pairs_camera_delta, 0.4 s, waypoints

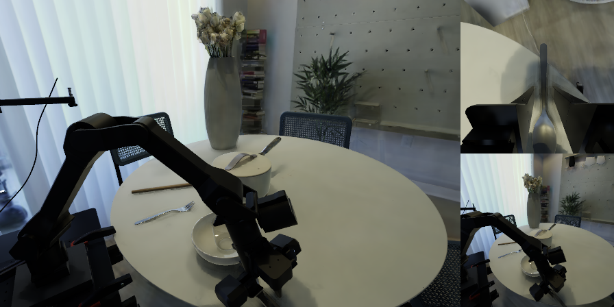R 84 293 508, 37 91 17, -78 40 -48, 29. Camera 488, -1 -92 -39

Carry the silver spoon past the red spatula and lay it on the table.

position x=+1 y=+3 z=+1 rotation rx=-0.3 ry=+0.1 rz=-0.1 grip=-29
